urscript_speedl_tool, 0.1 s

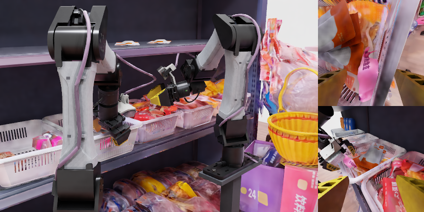R -26 242 1073, -96 23 -16, -17 2 99, 79. L -161 326 922, -11 90 41, 77 34 -54, 82. Camera 412, 0 25 97, 100 0 0

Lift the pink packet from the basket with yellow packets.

speedl(in_tool([0.000, 0.000, 0.000, 0.00, 0.00, 0.00]), a=5) # right
rq_move(39) # right
speedl(in_tool([0.000, -0.016, 0.007, 0.00, 0.00, 0.00]), a=5) # left
rq_move(48) # left
